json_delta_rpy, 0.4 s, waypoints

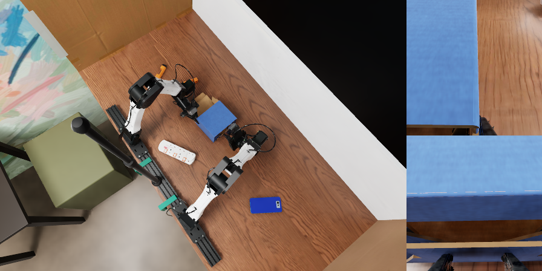R 425 -16 61, -7 86 -50, 100 8 0, 30. L 333 130 73, 8 -94 -34, -100 -9 -1, 2. Camera 56 -272 1349, 19 24 -95, 81 -59 1

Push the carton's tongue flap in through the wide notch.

{"right": {"position": {"x": -0.2, "y": 29.6, "z": -1.1}, "rotation": {"roll": -0.8, "pitch": 0.1, "yaw": -0.2}}, "left": {"position": {"x": -1.3, "y": -1.0, "z": 0.6}, "rotation": {"roll": -0.2, "pitch": -0.2, "yaw": 0.0}, "grip": 0.00}}
